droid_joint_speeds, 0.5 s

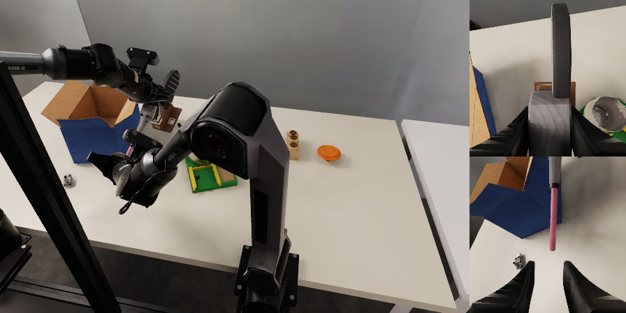R joints 82 95 -39 69 -36 5, 183 70 126, 66 57 -49, 19 -75 -63, 28. L joints -35 97 -75 32 40 -49, 382 55 195, 67 -12 -73, -19 -98 -1, 34. Camera -316 -294 630, 75 15 -64, 20 -98 1

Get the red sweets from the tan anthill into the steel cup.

[-0.05, -0.04, 0.06, -0.04, 0.00, -0.01, 0.67, 0.00, 0.00, 0.00, 0.00, 0.00, 0.00, 1.00]
